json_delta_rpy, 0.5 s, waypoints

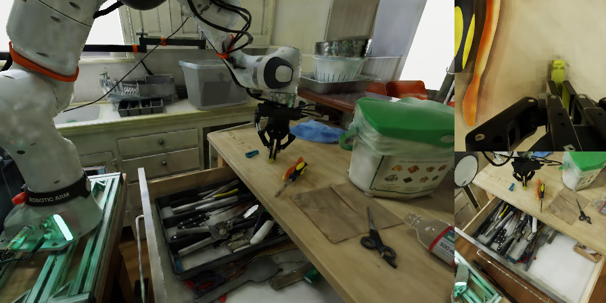R 621 83 16, -11 -14 -98, -77 64 0, 12. Camera 272 -544 379, 25 86 -45, 96 -27 2

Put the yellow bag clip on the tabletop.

{"arm": {"position": {"x": -2.9, "y": 0.2, "z": 1.1}, "rotation": {"roll": 0.3, "pitch": 0.2, "yaw": -0.1}, "grip": 0.03}}
